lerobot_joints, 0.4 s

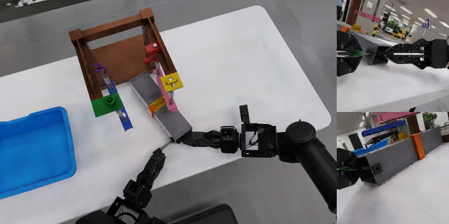R joints -8 -23 6 -60 -97 68 10, 389 -104 44, 39 87 -30, -40 -13 -91, 3. L joints -36 40 -102 -87 -20 6 40, 363 -1 41, 66 -73 -19, -40 -12 -91, 7. Camera 227 17 817, 33 -11 -94, -32 -95 0
{"right_j1.pos": -8.0, "right_j2.pos": -23.3, "right_j3.pos": 5.6, "right_j4.pos": -60.1, "right_j5.pos": -96.6, "right_j6.pos": 67.9, "right_j7.pos": 10.1, "right_grip.pos": 2, "left_j1.pos": -35.7, "left_j2.pos": 40.3, "left_j3.pos": -102.0, "left_j4.pos": -86.7, "left_j5.pos": -19.9, "left_j6.pos": 5.8, "left_j7.pos": 40.0, "left_grip.pos": 7}

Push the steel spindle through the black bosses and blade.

{"right_j1.pos": -8.0, "right_j2.pos": -23.3, "right_j3.pos": 5.6, "right_j4.pos": -60.1, "right_j5.pos": -96.6, "right_j6.pos": 67.9, "right_j7.pos": 10.1, "right_grip.pos": 0, "left_j1.pos": -35.6, "left_j2.pos": 38.8, "left_j3.pos": -101.7, "left_j4.pos": -86.6, "left_j5.pos": -19.4, "left_j6.pos": 7.3, "left_j7.pos": 39.5, "left_grip.pos": 0}
